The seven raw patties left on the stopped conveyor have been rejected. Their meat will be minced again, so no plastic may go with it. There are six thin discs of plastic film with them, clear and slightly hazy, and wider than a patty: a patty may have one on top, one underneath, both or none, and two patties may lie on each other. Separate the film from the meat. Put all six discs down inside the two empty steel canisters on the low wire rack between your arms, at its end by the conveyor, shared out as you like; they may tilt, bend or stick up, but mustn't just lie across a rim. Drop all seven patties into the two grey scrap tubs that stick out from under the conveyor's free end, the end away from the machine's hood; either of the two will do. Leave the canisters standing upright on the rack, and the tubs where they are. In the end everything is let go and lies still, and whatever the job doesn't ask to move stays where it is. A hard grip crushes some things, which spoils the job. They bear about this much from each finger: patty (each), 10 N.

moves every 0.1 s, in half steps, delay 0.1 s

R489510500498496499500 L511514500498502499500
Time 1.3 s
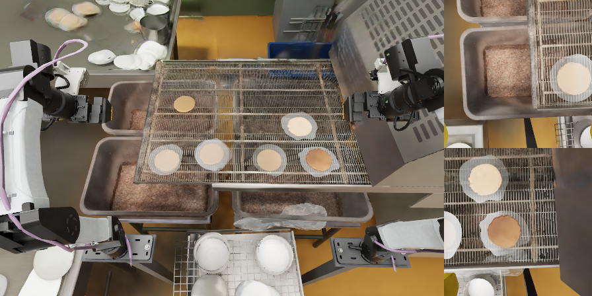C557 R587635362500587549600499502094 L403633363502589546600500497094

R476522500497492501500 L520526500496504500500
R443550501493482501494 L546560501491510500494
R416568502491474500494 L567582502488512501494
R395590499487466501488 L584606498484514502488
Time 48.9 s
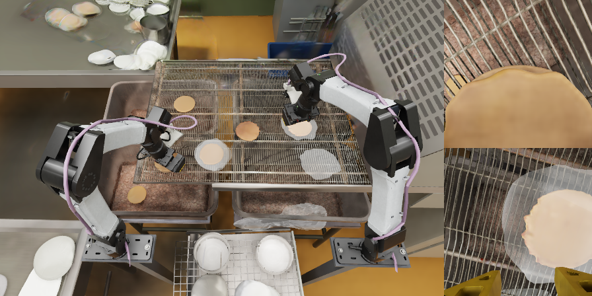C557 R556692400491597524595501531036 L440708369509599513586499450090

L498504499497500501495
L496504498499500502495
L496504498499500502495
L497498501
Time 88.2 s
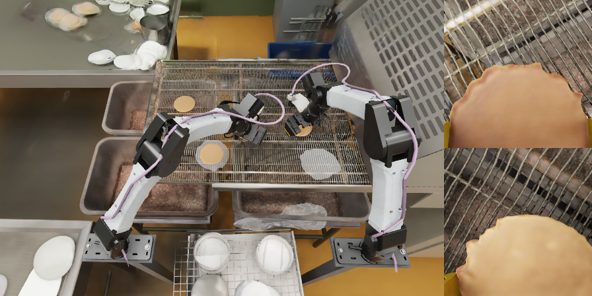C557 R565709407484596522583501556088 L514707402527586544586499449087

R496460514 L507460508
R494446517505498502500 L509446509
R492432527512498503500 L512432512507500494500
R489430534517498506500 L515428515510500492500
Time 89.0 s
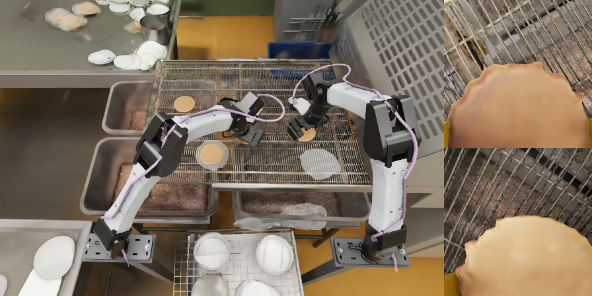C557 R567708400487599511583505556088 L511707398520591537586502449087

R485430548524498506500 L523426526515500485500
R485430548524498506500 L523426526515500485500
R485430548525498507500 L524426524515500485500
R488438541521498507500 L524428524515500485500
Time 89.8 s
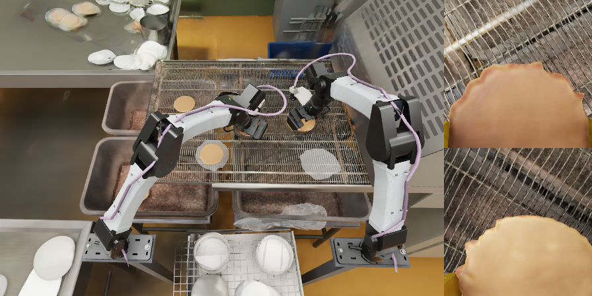C557 R566699406485597521583501556088 L514696402527586544586499449087

L496512498
L496514498
L497514497
L497514497
L497512497
L497512497
L498510499
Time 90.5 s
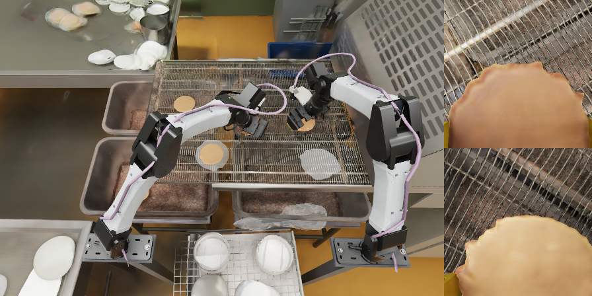C557 R566699406485597521583501556088 L514696402527586544586499449087

L498510499
L500510500
R488502488 L486510498499498502500
R477502479 L469508497499496502500
R444502449 L424510494497490503500
R414500418 L382500493494484504500
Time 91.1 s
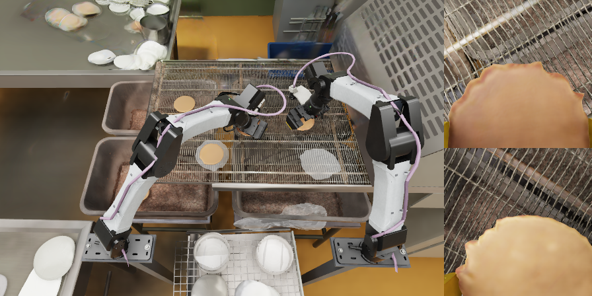C557 R564699407484596522582500557088 L512699401525587543586500449087

R392500390 L349478500496480500500
R386500383496506500500 L341464503499478497500
R389504380495510498500 L338468495496480498500
R395506383495514498500 L339482487496480500500
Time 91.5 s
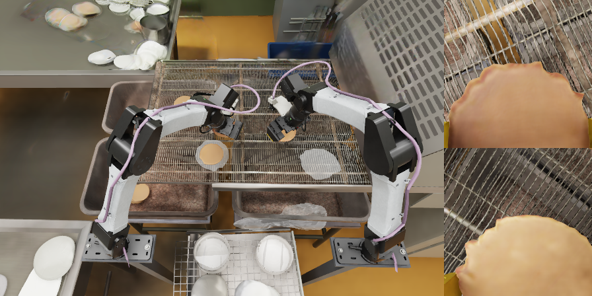C557 R540697389481596522579502562088 L484698401516589543593501462087

R398510386495516496500 L341490483494482499500
R401510388495516496500 L342494482492482499500
R424528406496516494500 L344492482492482499500
R444546424496516494500 L346492481495484498500
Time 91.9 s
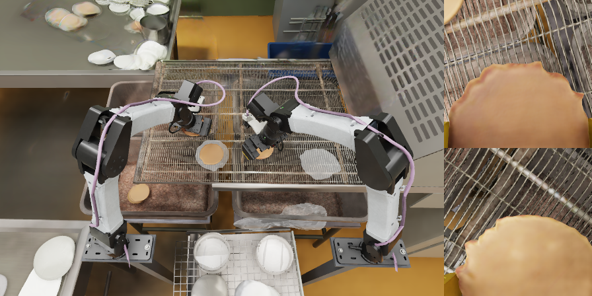C557 R519696372480596521578502563088 L456696400509591541597502476087

R477568454497518492500 L346494477493484497500
R502592470496516489500 L347496475492486499500
R524602476491512485500 L347502475490486498500
R533596475488510482500 L350508472490486498500
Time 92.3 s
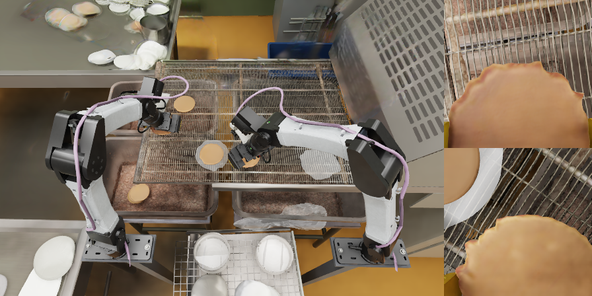C557 R512699369477594525580504560088 L431695400503592539599502488087

R530572478490506484500 L353518471490488498500
R526556481493506486500 L356524470491488496500
R526550481493506486500 L377530471491490496500
R527550479491506485500 L397538471489492495500
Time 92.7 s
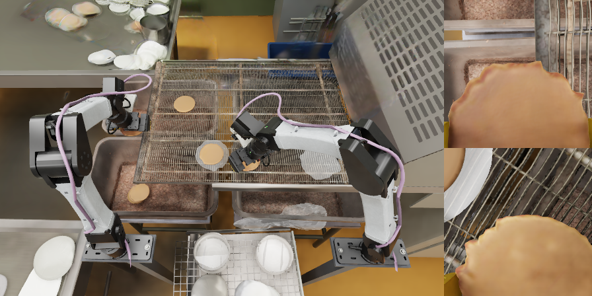C557 R513703368478594525581504558088 L400696398497593536600502502087

R527550479491504485514 L436542476489498495500
R527550479491504485507 L463542481490502493500
R522544479492504488500 L488528488494504493514
R515528487495502491500 L501516492496504494508
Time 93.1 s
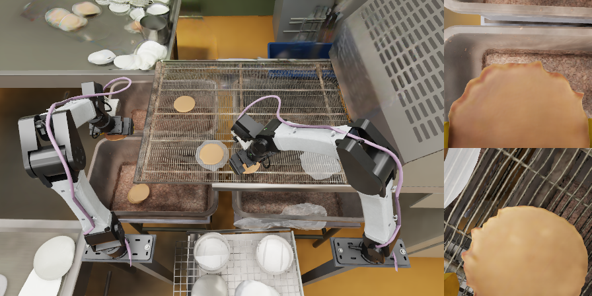C557 R515708367483596522582502557094 L390700396496594533600502505090

R508512493 L505512494498502495505
R503502497 L505514494498502495500
R503504497 L505512494498502495500
R503502497 L505514494498502495500
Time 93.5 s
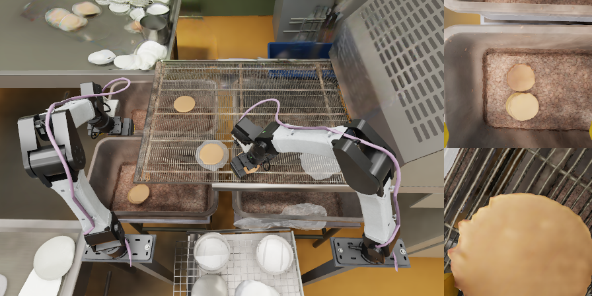C557 R516709366484596522582501557094 L391700396497594533600502504093

R503502499 L505512494
R503502497 L503512493
R503502499 L502512495
R503502499 L501510494
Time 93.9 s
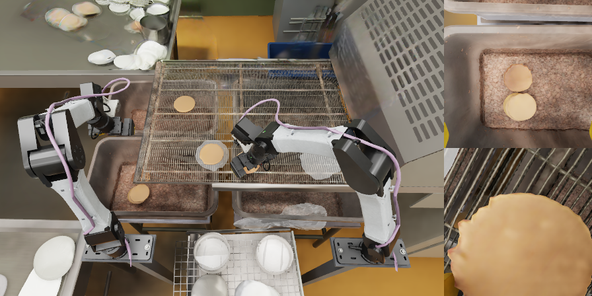C557 R516709366484596522582501557094 L391700396499594533600500503093

L501508494
L501506494
L500504496
hold
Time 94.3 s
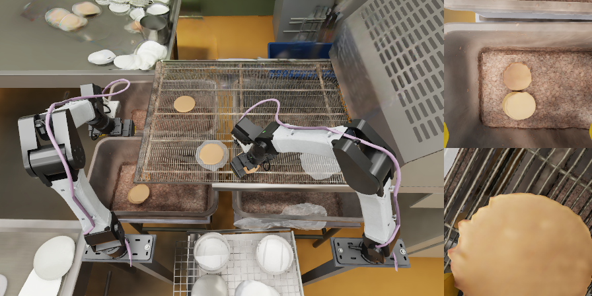C557 R516709366484596522582501557094 L391701395499595532600500503093

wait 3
R500490500 L514492498500504500500
R500478500 L527484494500508500500
R504456502 L566466486498522499500
R503436503 L600446477498534499500
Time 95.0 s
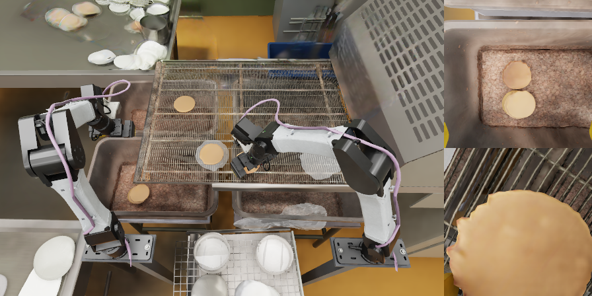C557 R517708365487597520583500556094 L393702394500596529600499501093

R530410507502508505495 L639434475504548500500
R553384515505514509495 L652430474509552500500
R590384519507522514495 L660450467504554500500
R628408522507528514495 L660470460502554501500
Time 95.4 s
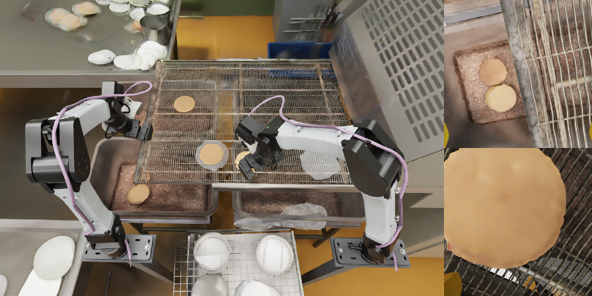C557 R527699362492598517585498553088 L417695390508596528596499473093

R656444513502530510495 L659480459500552500500
R660468504499526508495 L656482456500550500500
R641478500499520508495 L657480459503550499500
R619480499500516509495 L658480461503550499500
